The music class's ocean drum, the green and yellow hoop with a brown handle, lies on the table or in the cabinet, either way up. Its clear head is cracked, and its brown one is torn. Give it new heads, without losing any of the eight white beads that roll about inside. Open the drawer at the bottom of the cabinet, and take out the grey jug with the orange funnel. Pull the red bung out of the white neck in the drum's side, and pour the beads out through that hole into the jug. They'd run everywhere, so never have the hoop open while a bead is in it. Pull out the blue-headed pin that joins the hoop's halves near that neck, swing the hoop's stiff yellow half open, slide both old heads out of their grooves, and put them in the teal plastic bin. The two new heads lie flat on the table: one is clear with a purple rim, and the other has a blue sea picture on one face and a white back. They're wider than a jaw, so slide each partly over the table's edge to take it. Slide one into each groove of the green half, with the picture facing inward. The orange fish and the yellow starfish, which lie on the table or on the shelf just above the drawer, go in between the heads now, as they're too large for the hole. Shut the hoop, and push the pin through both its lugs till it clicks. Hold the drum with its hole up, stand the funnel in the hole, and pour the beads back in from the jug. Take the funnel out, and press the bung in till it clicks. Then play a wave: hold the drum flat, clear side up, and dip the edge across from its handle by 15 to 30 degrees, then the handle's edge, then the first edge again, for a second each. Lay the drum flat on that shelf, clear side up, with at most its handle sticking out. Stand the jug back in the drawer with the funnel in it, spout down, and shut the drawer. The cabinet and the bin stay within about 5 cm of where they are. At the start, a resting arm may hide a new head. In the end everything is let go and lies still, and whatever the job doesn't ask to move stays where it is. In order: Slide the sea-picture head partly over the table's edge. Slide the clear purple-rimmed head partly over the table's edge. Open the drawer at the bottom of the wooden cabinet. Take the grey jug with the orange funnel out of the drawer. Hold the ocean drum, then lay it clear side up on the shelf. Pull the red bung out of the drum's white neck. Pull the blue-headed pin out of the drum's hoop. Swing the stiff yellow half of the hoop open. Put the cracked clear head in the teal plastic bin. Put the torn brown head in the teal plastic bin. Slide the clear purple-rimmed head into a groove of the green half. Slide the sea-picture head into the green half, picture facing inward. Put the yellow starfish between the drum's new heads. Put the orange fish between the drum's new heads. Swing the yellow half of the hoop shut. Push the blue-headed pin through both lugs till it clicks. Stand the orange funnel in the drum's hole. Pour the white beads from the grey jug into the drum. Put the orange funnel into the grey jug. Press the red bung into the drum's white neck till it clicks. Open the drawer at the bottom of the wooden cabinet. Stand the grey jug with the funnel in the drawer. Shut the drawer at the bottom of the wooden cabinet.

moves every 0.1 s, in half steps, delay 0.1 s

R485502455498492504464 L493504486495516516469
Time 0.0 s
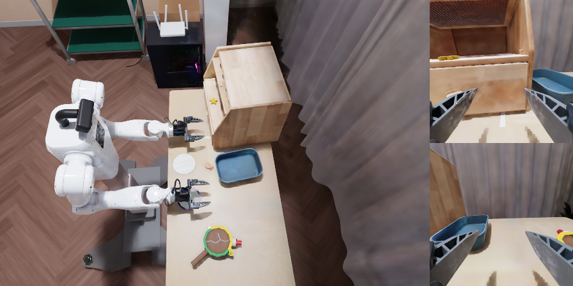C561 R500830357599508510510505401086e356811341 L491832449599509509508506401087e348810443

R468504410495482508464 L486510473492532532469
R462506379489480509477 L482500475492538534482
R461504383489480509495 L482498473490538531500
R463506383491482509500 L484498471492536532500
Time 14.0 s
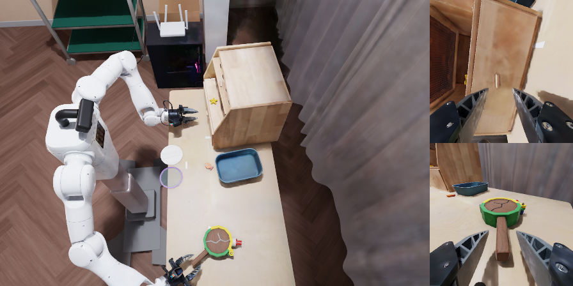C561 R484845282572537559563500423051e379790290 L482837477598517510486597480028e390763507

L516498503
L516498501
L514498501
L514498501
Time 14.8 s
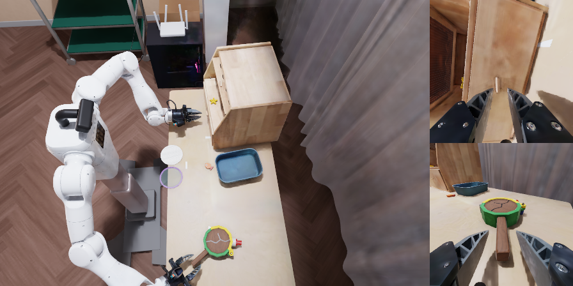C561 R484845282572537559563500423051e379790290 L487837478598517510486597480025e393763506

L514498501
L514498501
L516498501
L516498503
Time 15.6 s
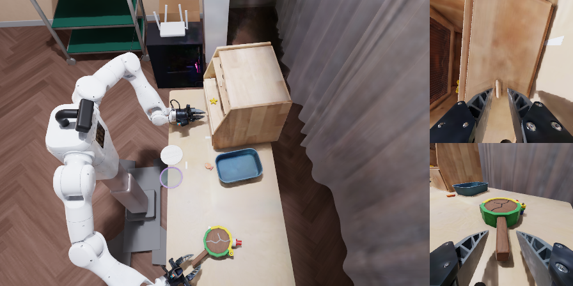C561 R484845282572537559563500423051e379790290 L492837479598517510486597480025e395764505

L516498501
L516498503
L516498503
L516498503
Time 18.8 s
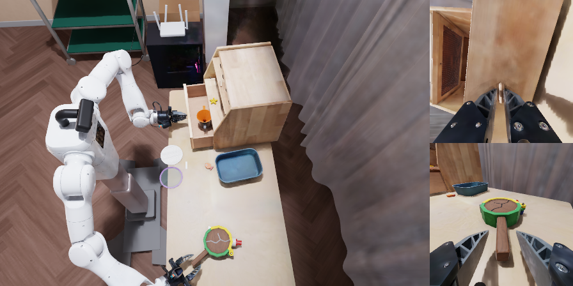C561 R484845282572537559563500423051e379790290 L463836475598516511487597480010e382762510

L429502487
L433502488
L447502489
L456502491
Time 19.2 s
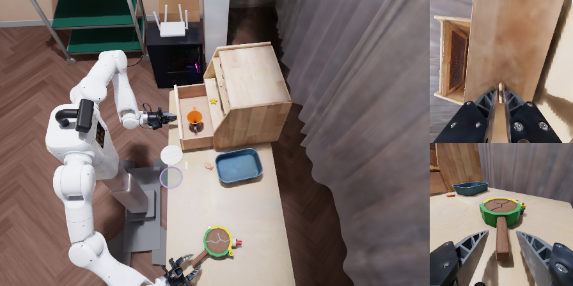C561 R484845282572537559563500423051e379790290 L450836473598516511487597479010e378762511

L476502494e480502503
L488502495e484502501
L496502498
L496502498
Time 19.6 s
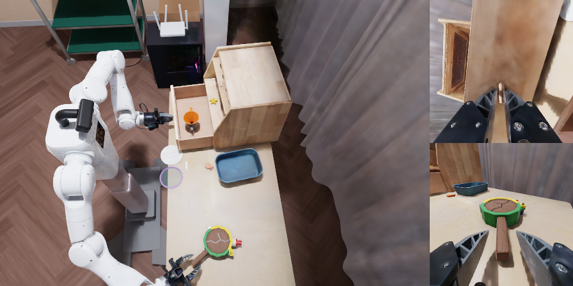C561 R484845282572537559563500423051e379790290 L448836472598516511487597479010e375763511

L496502496
L496502496
L498502498
L498502498
L488504495498502502527
L480504495498502502527
L476476474500506498521
L479446457500510494500
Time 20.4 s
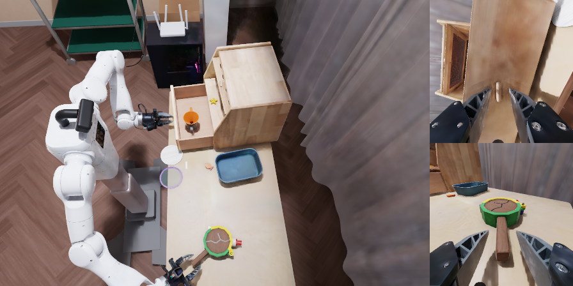C561 R484845282572537559563500423051e379790290 L444835470598517508485597479035e374761511

L486428441501512492500
L496418436501514492500
L508416432498516494500e473470508
L518418433496516498500e473468508
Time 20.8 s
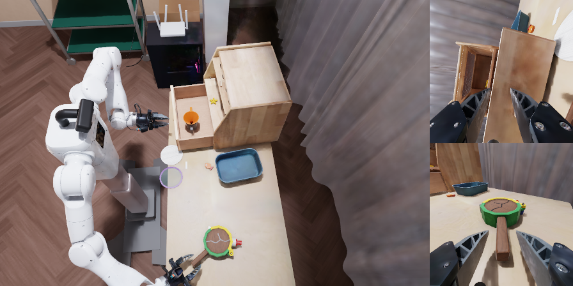C561 R484845282572537559563500423051e379790290 L442821456599513497486597481036e372756513

L553434449493512510500
L583452461489508519500
L603468481488504525500
L609484493488500529500
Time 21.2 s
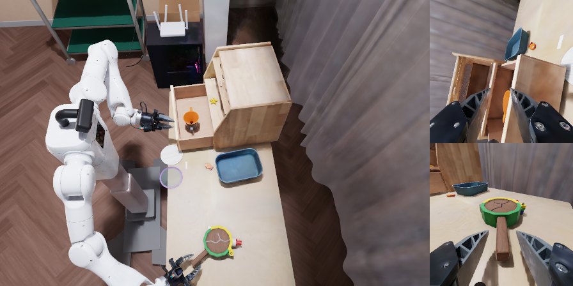C561 R484845282572537559563500423051e379790290 L456814447595530489468592476036e370751514

L610488501488500531500
L612494501490500533500
L594496510498500536500
L571502515503502540500
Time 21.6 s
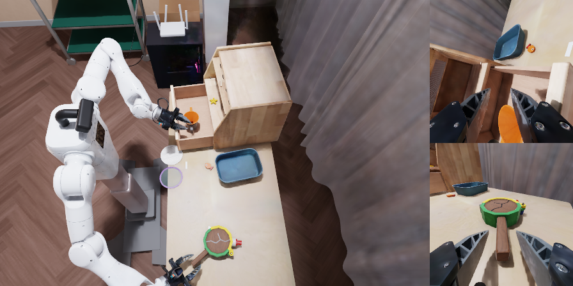C561 R484845282572537559563500423051e379790290 L475816446581556485442576470036e378750513

L543504519509502541500
L525506520515502541500
L509510517517504541500
L503510518517504541500
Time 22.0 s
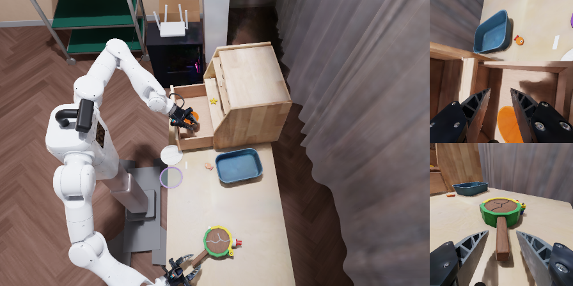C561 R484845282572537559563500423051e379790290 L478819448558581488419555479036e389750510

L499516520517504543500
L501514520517504541500
L499516522517504543500e570486466
L499518522517504543500e573484461
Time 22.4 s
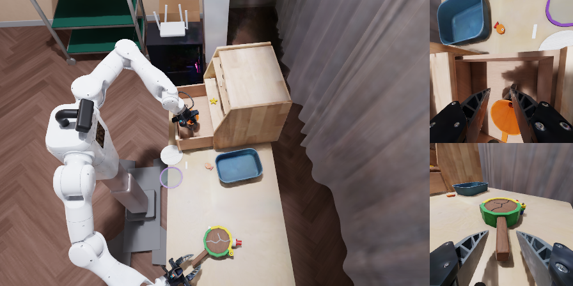C561 R484845282572537559563500423051e379790290 L475823450526596498404526489036e404746504

L501518520517504543500
L499516522519506543500
L505510516513502523500
L511502511
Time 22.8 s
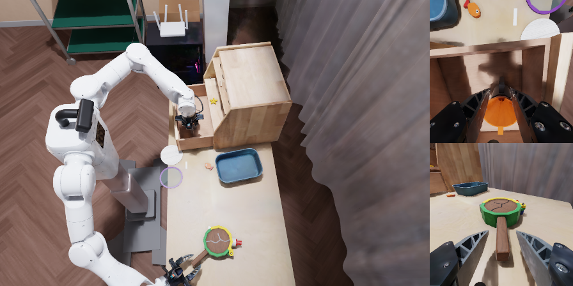C561 R484845282572537559563500423051e379790290 L474827453499600508400499495036e416744497

L506498506
L506498504
L506498504
L504498504
L504498502
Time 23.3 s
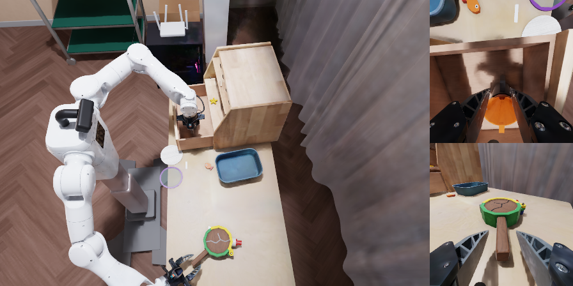C561 R484845282572537559563500423051e379790290 L474827453499600508400500494036e417743496

hold
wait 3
L496518498500504500500
L490536495500506500500
L486546497498506502500
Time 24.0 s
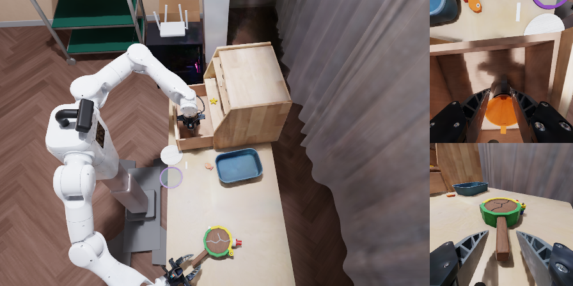C561 R484845282572537559563500423051e379790290 L474830453500600508400501495036e417744496

L490546497
L494540502
L496536500e504504494
L498526500e506500494
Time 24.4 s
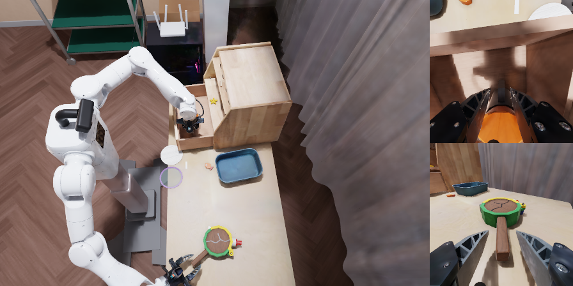C561 R484845282572537559563500423051e379790290 L473838453500600507400500497036e417748496

L498518502
L498508500
L496504498
hold
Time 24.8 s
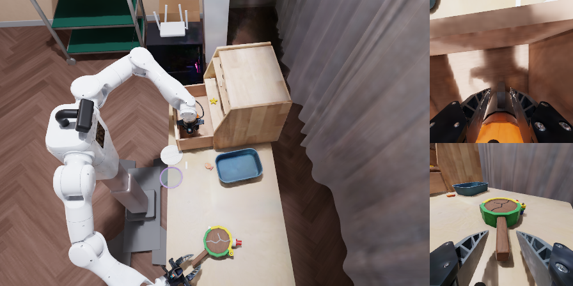C561 R484845282572537559563500423051e379790290 L473840454500600508400500497036e417748495

hold
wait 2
L498502498500502500464
L498502498500502500464
L500500500500502500478
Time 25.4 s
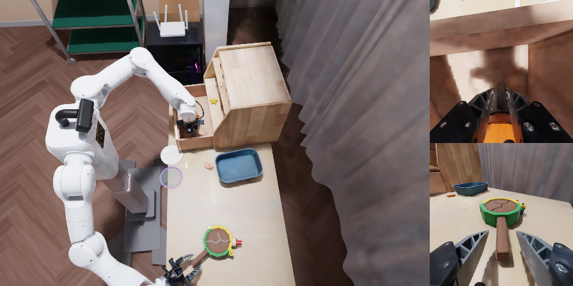C561 R484845282572537559563500423051e379790290 L473840454500600507400500498014e417748495

L500500500500500500487
L500500500500500500487
L500500500500500500487
L500466500
L500430500
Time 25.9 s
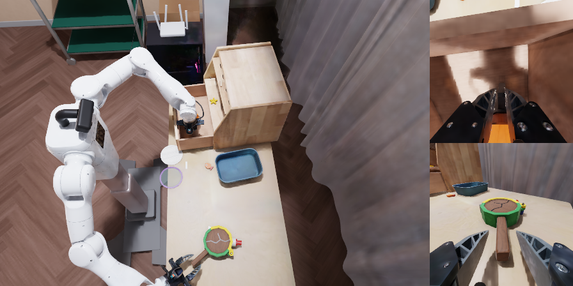C561 R484845282572537559563500423051e379790290 L472839454499600507400499498014e417746496

L504406494500508494490
L503404488501514492490
L502408468501532490490
L505414452499546488490
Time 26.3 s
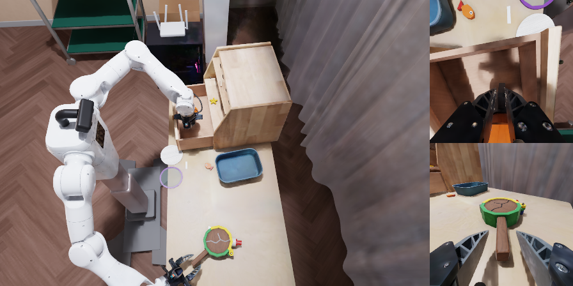C561 R484845282572537559563500423051e379790290 L473820451504600508401503510014e416738496

L509434428503552492490e522448475
L516450413506552494490e541448453
L518468405508552497490
L518476405508550499490
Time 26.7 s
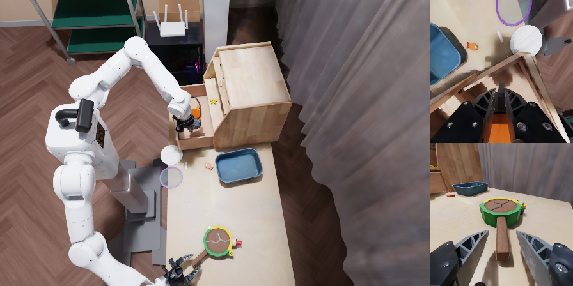C561 R484845282572537559563500423051e379790290 L475810434510599508412506547014e421729489

L520486409508550499490
L519492415506550498490e538470432
L515508427504550500490e530474440
L514518439504550500490
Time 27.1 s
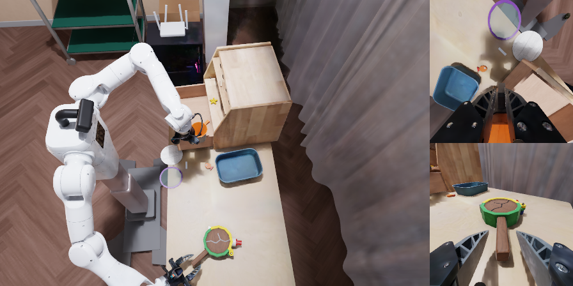C561 R484845282572537559563500423051e379790290 L477809415513599507436503577014e430726476

L507534450504550502490
L505542452502550502490
L505546456500550504490
L505544456500550504490
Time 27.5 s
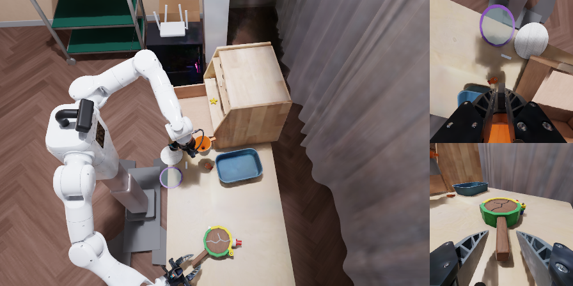C561 R484845282572537559563500423051e379790290 L478817405513599503470501595014e434728468

L505544458502550504490e516516465
L503546456502550504490
L505546458500548502490
L505546458500548504490
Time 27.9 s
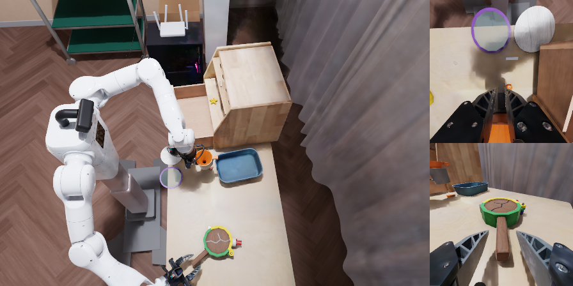C561 R484845282572537559563500423051e379790290 L478827395511599499508500600014e437732460

L505546456502550504490
L505546456502550504490
L504554468500536502490
L505564478500524502490
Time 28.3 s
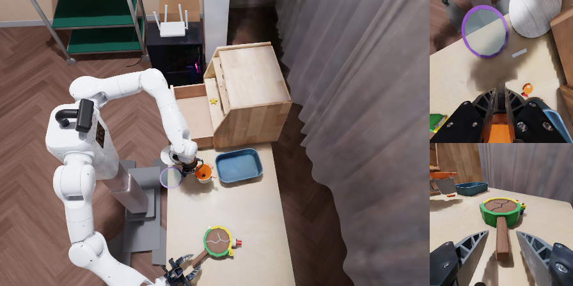C561 R484845282572537559563500423051e379790290 L478837386507600496541500591014e440739453

L503550492500512502490
L502530498
L508510501
L506502500
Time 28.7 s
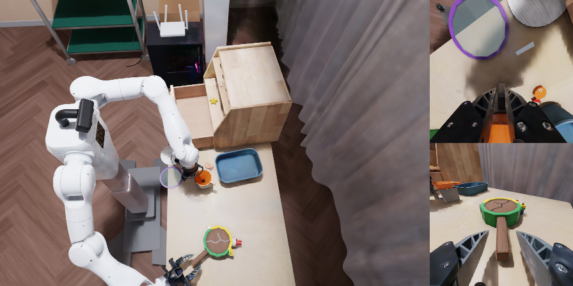C561 R484845282572537559563500423051e379790290 L478845386506600496546501589014e440744450

L504498498
L504498498
L504498498
L504498498
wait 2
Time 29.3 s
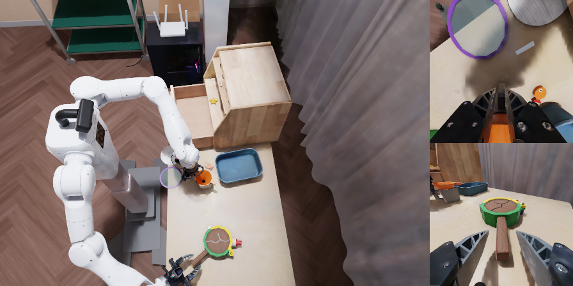C561 R484845282572537559563500423051e379790290 L478845386506600496546500589014e440744450

hold
L500498500500500500517
L500498500500500500517
L500498500500500500513
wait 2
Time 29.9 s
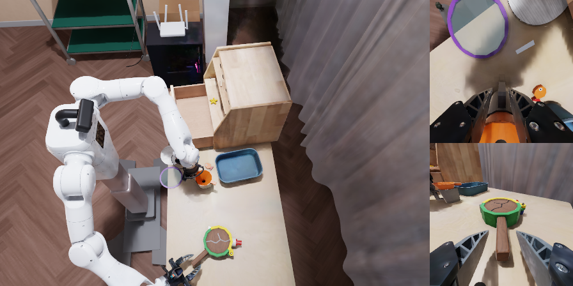C561 R484845282572537559563500423051e379790290 L479845385506600496546501589029e440743451

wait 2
R511510511 L486474507498496498500
R525520520500498500500 L471446516494494498500
R528526526 L457452519474484492500
R529526524 L448472523459472485500
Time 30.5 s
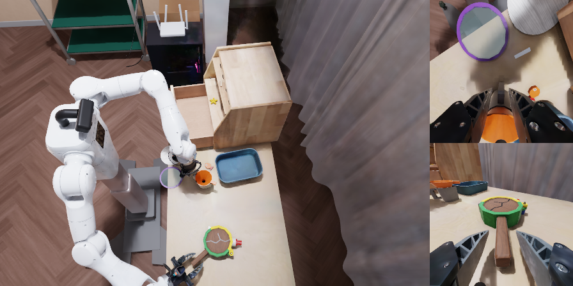C561 R488848284571538559564499423051e383791292 L475837388511599488538507592029e437740462

R525526522 L438486526455470487500
R521522519 L435486520453470487500
R515516513 L438488522453468487500
R511512511 L434490524455468487500
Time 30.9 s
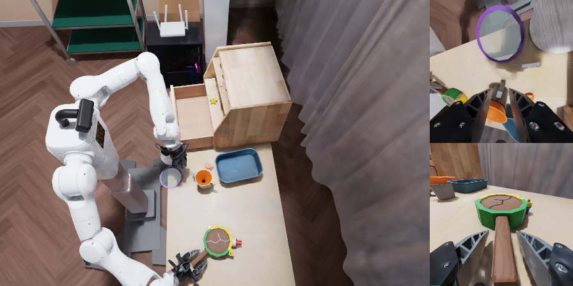C561 R492853288571537559564500423051e387793294 L466833394530587461518535592029e424744487

R506506504 L436490524455468487500
R502502502 L436490524453468487500e397550578
L440492532455466489500e391546567
L443492538454464491500
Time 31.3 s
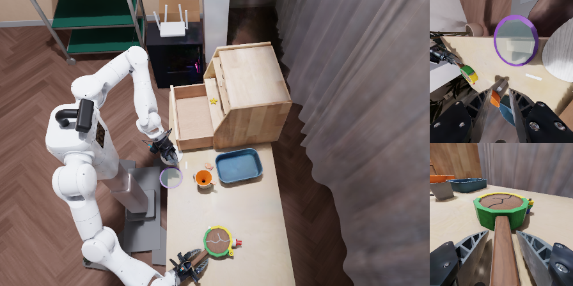C561 R492854288571537559564500423051e389793294 L455830400551565444502564577029e404751503

L454494555454462493500
L461498570456462497500
L472500588460460501500
L480498599460458503500
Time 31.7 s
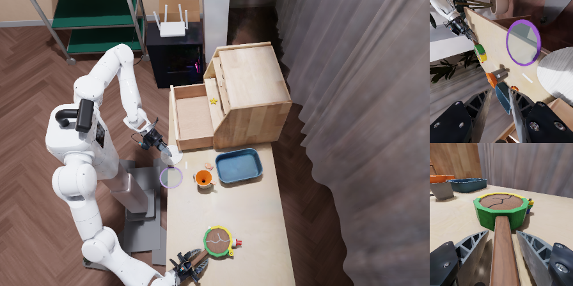C561 R492854288571537559564500423051e389793294 L448827413570543443487586549029e384754511

L485500607460456505500
L487502609460456505500
L487502609462458506500
L485500609462458506500
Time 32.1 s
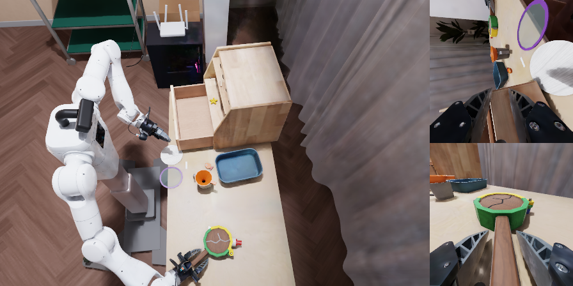C561 R492854288571537559564500423051e389793294 L446825435585530457474596514029e372750514

L490502565480476503500
L493508520496494502500
L498502500
hold
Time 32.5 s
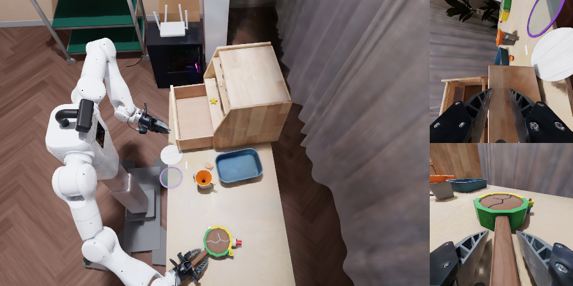C561 R492854288571537559564500423051e389793294 L445825444589527464472596502029e368748514

hold
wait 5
R500500500500498500460 L514502503500500500471
R500500500500498500460 L526504504500500500471
R502500498500500500463 L536502506502500500484
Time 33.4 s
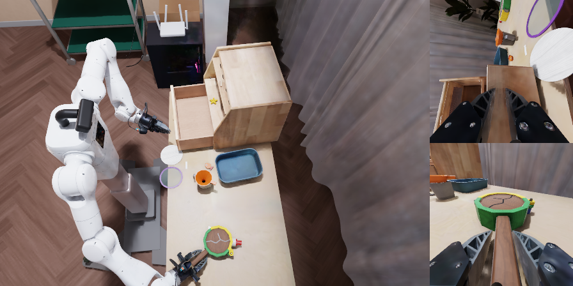C561 R492854289571537560565500424024e389793294 L447826444589527464471596501000e369749514

R500500500500500500477 L536502506
R500500500500500500477 L552500507502504500500
R500500500500500500477 L565498510502508500500
L579492515502508500500
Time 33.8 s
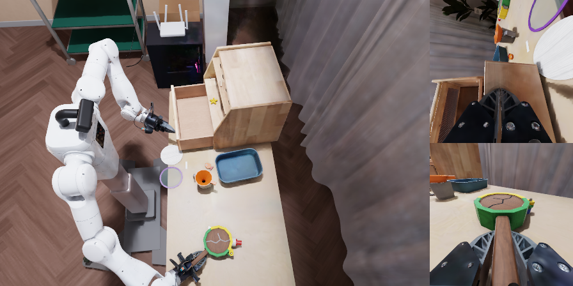C561 R492854289571537560565500424024e389793294 L456828445587530460469595503000e371749514

L581492517504508500500
L581492517504508500500
L581492517502508500500
L583492517504510500500
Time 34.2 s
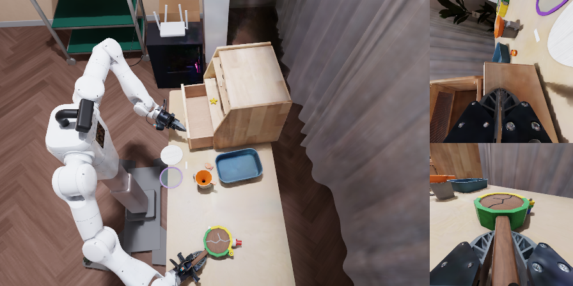C561 R492854289571537560565500424024e389793294 L471828447583532455467594506000e376750513

L583492517504510500500
L583490517504508500500
L583492517504508500500
L583490519504508500500e535520488
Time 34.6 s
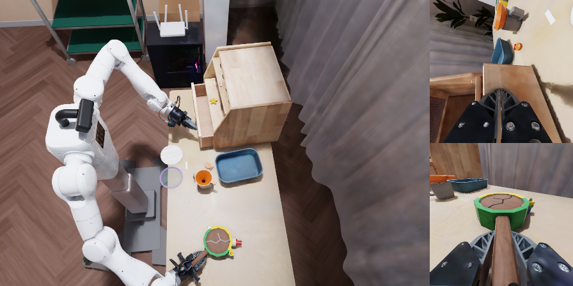C561 R492854289571537560565500424024e389793294 L484828448579535449465593510000e383752512

L583490519504508500500e537522486
L565490516
L549490515502502498500
L531494510
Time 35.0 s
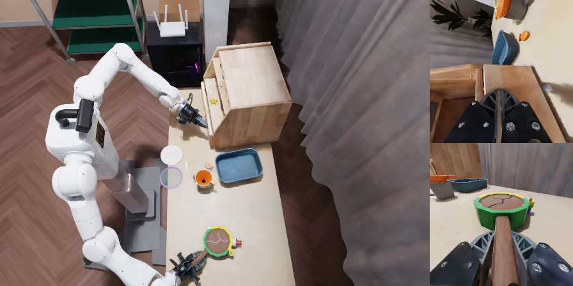C561 R492854289571537560565500424024e389793294 L498828451575537445464592514000e390755510

L529494510
L520494507
L512494507
L506494504
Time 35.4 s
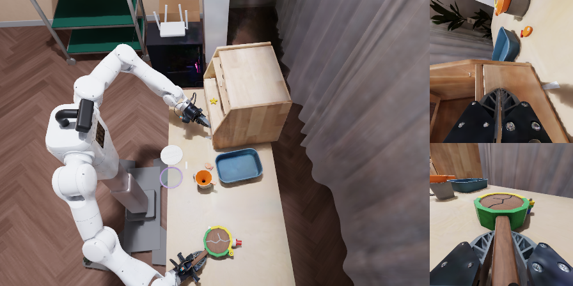C561 R492854289571537560565500424024e389793294 L501828451575537445465592514000e392756509

L506494504
L506494502
L504496502
L502498502
